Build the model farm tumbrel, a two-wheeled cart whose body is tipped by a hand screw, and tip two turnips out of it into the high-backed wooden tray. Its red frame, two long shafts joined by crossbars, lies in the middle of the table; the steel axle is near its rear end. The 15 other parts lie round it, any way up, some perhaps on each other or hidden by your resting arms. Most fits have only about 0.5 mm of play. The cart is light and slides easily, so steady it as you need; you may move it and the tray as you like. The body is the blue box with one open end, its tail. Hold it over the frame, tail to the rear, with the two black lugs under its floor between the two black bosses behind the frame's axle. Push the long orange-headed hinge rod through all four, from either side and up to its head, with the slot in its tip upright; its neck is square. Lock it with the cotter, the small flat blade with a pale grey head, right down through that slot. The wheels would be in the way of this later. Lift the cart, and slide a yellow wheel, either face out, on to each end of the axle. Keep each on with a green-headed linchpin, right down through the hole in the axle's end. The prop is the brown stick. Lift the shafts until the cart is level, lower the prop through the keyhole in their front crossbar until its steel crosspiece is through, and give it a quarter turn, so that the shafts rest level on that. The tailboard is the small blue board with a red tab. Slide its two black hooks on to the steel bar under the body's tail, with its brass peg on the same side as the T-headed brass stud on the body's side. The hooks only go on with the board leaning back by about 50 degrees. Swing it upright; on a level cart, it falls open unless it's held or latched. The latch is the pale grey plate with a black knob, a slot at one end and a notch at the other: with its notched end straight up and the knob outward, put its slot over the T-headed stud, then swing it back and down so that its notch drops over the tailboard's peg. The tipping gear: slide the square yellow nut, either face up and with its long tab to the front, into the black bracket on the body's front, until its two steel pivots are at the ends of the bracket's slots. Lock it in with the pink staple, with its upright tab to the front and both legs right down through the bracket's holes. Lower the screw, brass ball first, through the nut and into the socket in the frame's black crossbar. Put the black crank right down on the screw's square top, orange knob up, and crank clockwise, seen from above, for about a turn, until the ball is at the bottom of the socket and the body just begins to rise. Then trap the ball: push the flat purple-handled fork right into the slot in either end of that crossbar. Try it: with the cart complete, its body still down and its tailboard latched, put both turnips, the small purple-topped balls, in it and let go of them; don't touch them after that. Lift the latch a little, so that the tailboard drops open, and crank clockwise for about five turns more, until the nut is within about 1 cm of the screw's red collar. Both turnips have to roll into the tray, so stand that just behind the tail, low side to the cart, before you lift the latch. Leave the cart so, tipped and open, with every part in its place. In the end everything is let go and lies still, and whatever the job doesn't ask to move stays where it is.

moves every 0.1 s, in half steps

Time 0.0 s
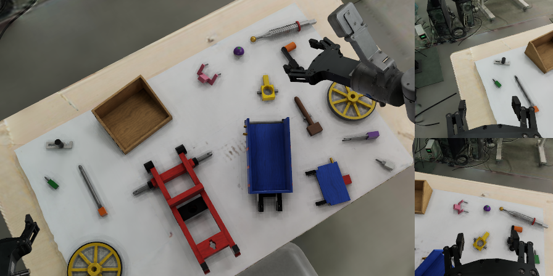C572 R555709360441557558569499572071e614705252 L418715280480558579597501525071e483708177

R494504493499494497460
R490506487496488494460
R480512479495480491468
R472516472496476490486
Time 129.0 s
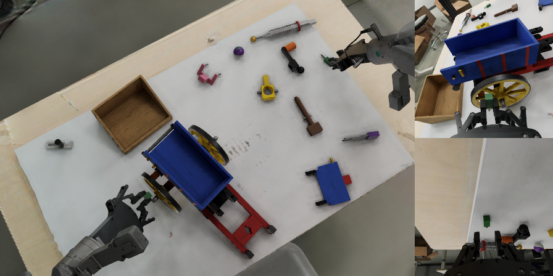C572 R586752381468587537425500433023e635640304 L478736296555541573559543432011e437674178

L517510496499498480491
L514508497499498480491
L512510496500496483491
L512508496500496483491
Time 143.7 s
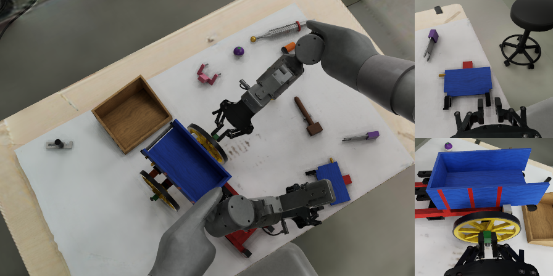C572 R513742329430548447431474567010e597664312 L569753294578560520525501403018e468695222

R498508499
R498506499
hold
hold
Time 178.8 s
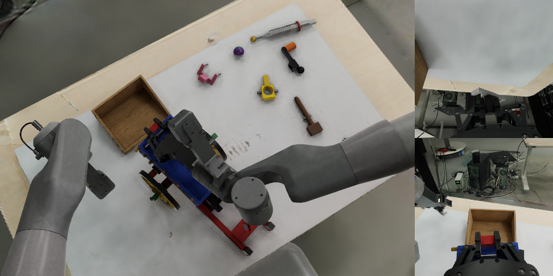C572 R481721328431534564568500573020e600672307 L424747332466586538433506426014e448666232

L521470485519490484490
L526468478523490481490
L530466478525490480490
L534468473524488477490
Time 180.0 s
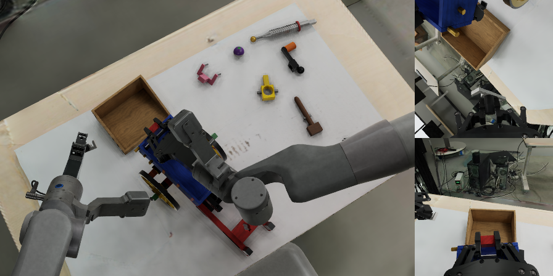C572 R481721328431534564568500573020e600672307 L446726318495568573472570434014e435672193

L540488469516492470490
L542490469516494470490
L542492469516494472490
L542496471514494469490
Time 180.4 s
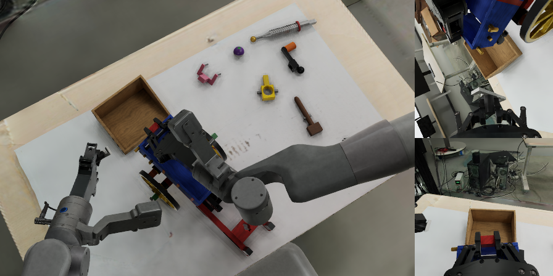C572 R481721328431534564568500573020e600672307 L455723313506557582492582443014e436673183

L545496475513496468490
L542500476513496468490
L544500477513498467490
L544506477511498468490
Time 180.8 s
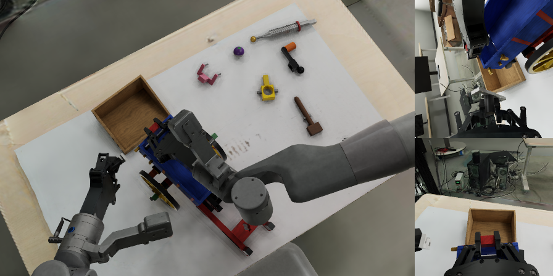C572 R481721328431534564568500573020e600672307 L464721309516546588514587452014e437674176

L540506481510498470490
L527508487506500481490
L520510493504500484490
L521508495505500483490
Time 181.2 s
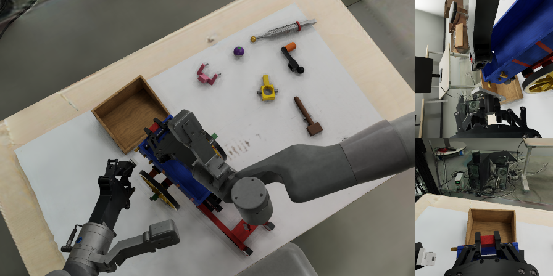C572 R481721328431534564568500573020e600672307 L470721308523537590527586457014e439676173

L521512495505500483490
L517510496503500486490e514518493
L510508497501500492490
L510508497501500492490
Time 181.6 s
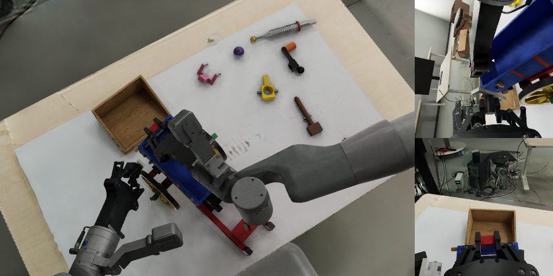C572 R481721328431534564568500573020e600672307 L474721307526533591535585459014e441678173

L509510499502500490490
L511510500502500490490
L511510500502500490490
L512510498501500492490
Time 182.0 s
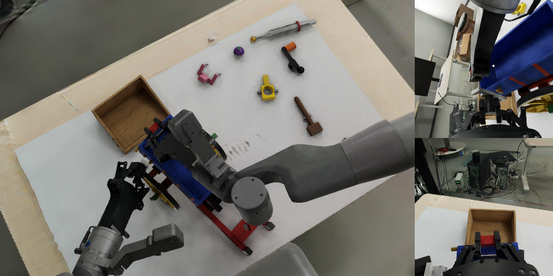C572 R481721328431534564568500573020e600672307 L476722308529529591540583461014e442680173

L505508498
L501506498
L501506498
L501506498
L501506498
L501506498
L501506498
hold
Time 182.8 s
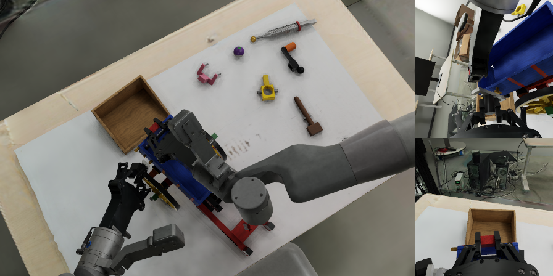C572 R481721328431534564568500573020e600672307 L476723307529529591541582461014e443681173

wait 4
L502500501
L501500503498498499490
L502500505
L509498506
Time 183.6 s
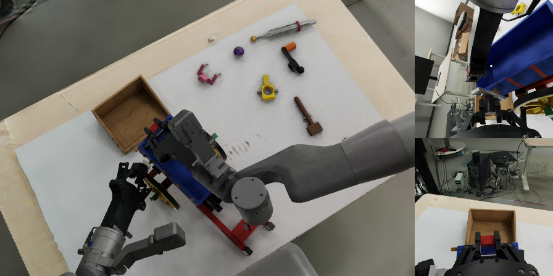C572 R481721328431534564568500573020e600672307 L476724308528530591542582460014e443681173

L508496507
L506496507
L505496509
L505498509
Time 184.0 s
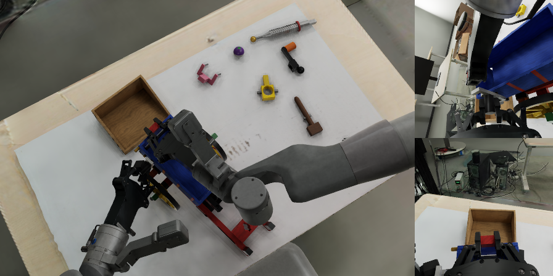C572 R481721328431534564568500573020e600672307 L478723309528530591542582461014e443682174

L506498507
L506498507
L506498507
L504498506
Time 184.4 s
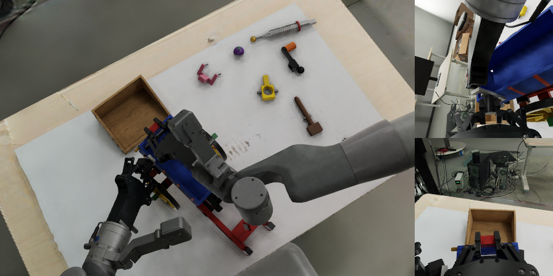C572 R481721328431534564568500573020e600672307 L479723310528529591542582461014e444683175

L503498503
hold
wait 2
L499498504489502489490
L499498504481502477490
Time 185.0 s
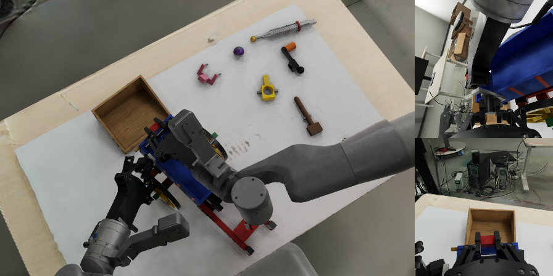C572 R481721328431534564568500573020e600672307 L479724310530533589547577456014e443683176

L496496505479500477490
L496498505477500476490
L494498504477500476490
L494498504477500476490
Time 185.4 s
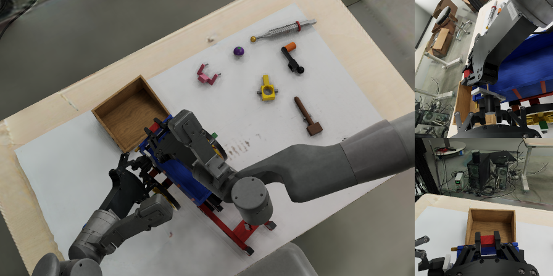C572 R481721328431534564568500573020e600672307 L478724311538542583559558444014e442682179

L494498504477500476490
L495498507479500477490
L495500507479500477490
L495500507477500476490
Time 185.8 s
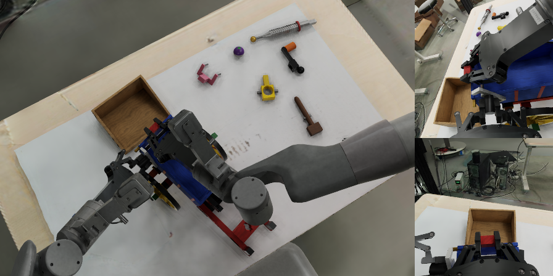C572 R481721328431534564568500573020e600672307 L478725311546548575568535436014e442682184

L496500505477498476490
L496500505477498476490
L496500505477500476490
L496502505477500476490
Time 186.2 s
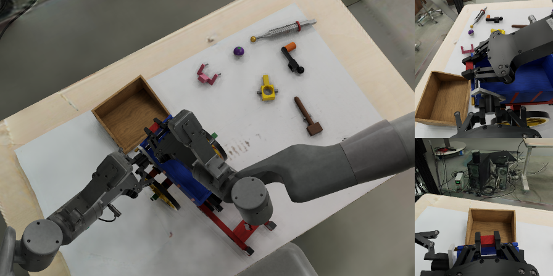C572 R481721328431534564568500573020e600672307 L477725312555551566573511432014e442683189

L496502505478500474490
L496502505478500474490
L496502505477500476490
L496502505477498476490
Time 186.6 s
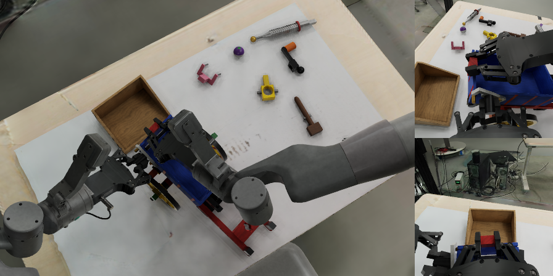C572 R481721328431534564568500573020e600672307 L477726312564551558572485432014e442683196

L497502503477498476490
L497502503477500476490
L499502504475500475490
L499504504475500475490
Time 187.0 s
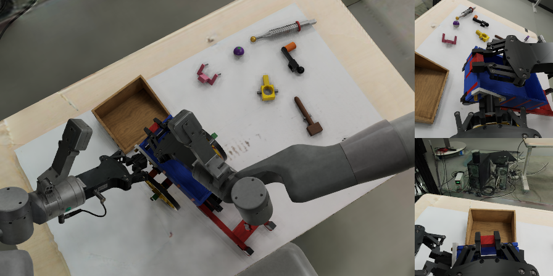C572 R481721328431534564568500573020e600672307 L477727312573547549567460438014e443682204

L499504504478500474490
L499504504478498474490
L499502502486498486490
hold
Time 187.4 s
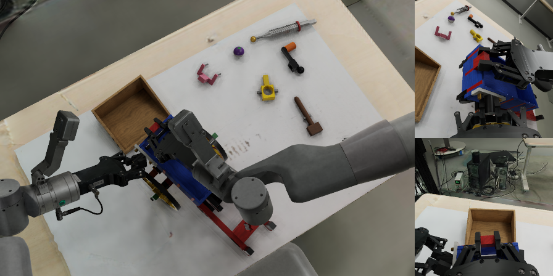C572 R481721328431534564568500573020e600672307 L477728313579543544561445444014e445682210

hold
hold
R498498499500500500514 L500498500500500500514
R498498499500500500507 L500498500500500500507
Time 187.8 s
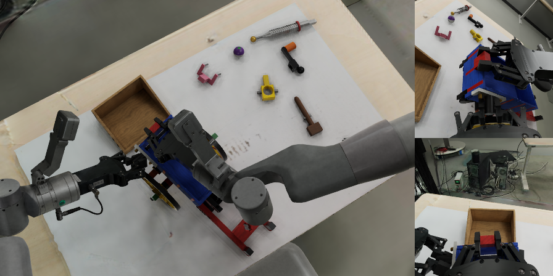C572 R482721328431534564568500573024e600672307 L477728312579543544561444444018e445682210

L500500500500500500505
hold
hold
hold
R501496496 L494496500
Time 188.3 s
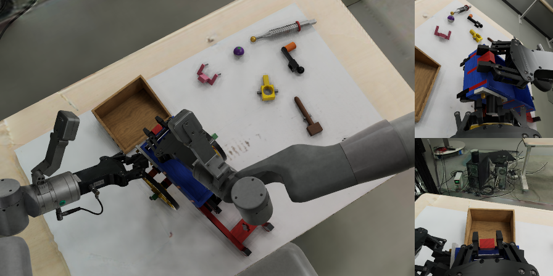C572 R482721328431534564568500573027e600672307 L477728312579543544561444444021e445682210

R503492493 L491494496
R510484491 L481492493
R514478491 L475488488
R519472486 L467484485
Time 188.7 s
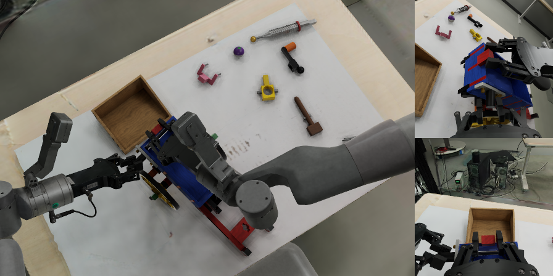C572 R484718325431534564568500573027e602671308 L473726310579543543561444444021e443680209

R520468482 L464480483e475472486
R523476492500498496516 L476486490e480474492
R525484501498496488516e532486500 L489500496
R540488507496492483511e551474501
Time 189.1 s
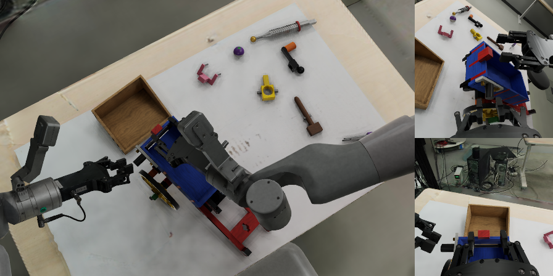C572 R489715323432540561566497575041e608667308 L470724309579543544561444444021e440677207

R554492504492488482500
R565494509493486480500
R569496510493484480500 Le491486501
R556498511494488487500 Le489484500
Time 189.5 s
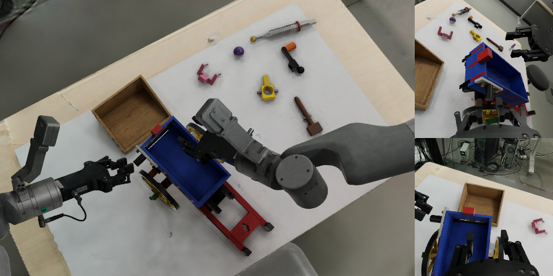C572 R501715324432553551556493582042e622658307 L470724309579542544561444444021e440676207

R556504511496488488500 L496500499
R566512507496484483500
R564508512498488484500
R561510514500488485500e550476471
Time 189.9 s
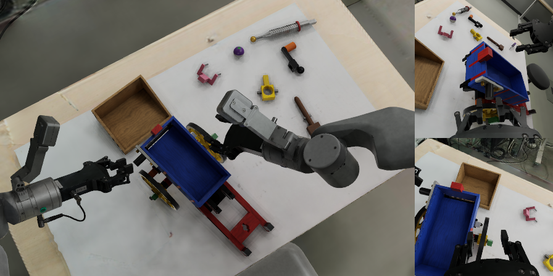C572 R513717325434562541546490588042e634650303 L470724309579543544561444444021e439675207

R565514511498486482500e550476466
R564516512498490484500 Le493486502
R556514511500490485500 Le492486503
R558516512500488483500 L496504499
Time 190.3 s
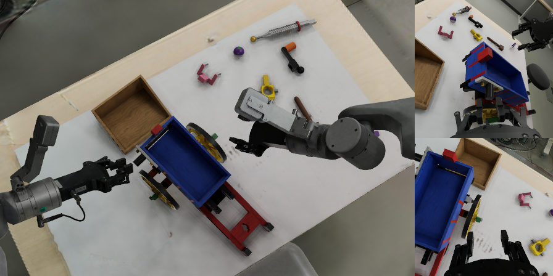C572 R526721326438571534535486593042e642646298 L470724309579543544561444444021e438673207

R534508511527464476500
R512502509553440469500
R500500500557432469500
R499500497556430468500
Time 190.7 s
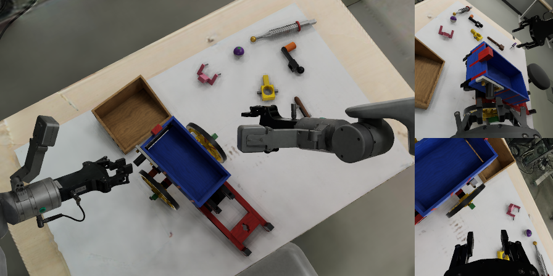C572 R529722327440572534487449585042e643643297 L470724309579543544561444444021e438673207

R501500498556432466500
R500498500557432469500 Le493486502
R497498497556430468500e501500498 Le492486503
R501500498556430466500e503502499 L494502498
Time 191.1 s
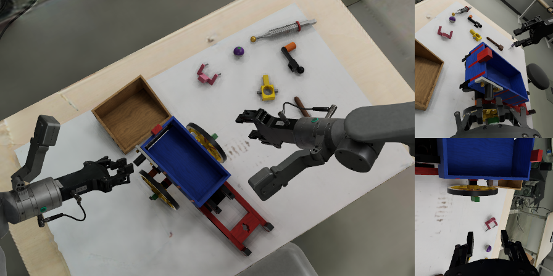C572 R528721327439572534437431536042e643642297 L470724309579542543561444443021e437672208

R503502499556432468500
R504502500556432468500
R531510508533456472500
R559520515511482477500
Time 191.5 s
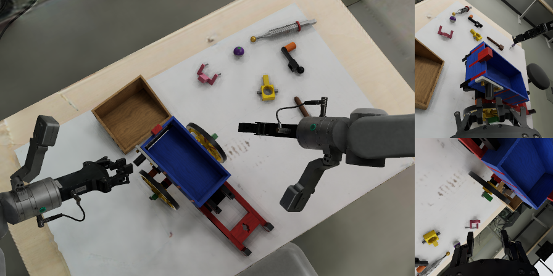C572 R532723327442575532419443486042e644640296 L470724309579543544561444444021e437672208

R569526521504488478500
R568530518503488477500
R562526518503490477500
R558528517503490477500 Le495488502
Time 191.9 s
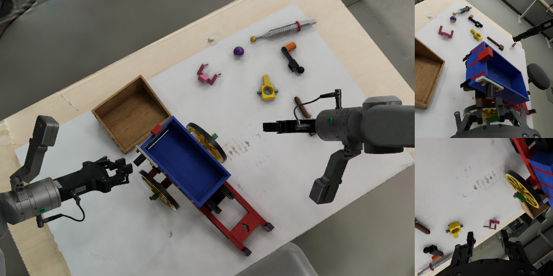C572 R545729330452583528412458477042e647639293 L470724309579542544561444444021e437671208

R562532518503490475500 Le494486504
R556530516503492477500
R554532517503492477500
R555538518504490474500
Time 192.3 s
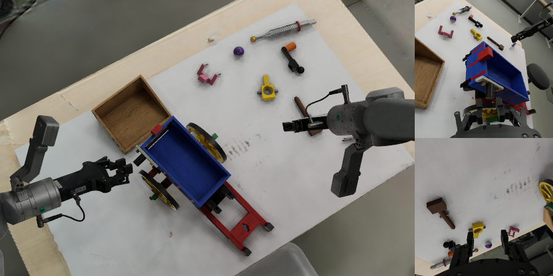C572 R557736334466590527408474470042e647639293 L470724309579543544561444444021e436670208

R546532514503490477500
R541534510500490478500
R541538512500492478500
R533534509500494483500
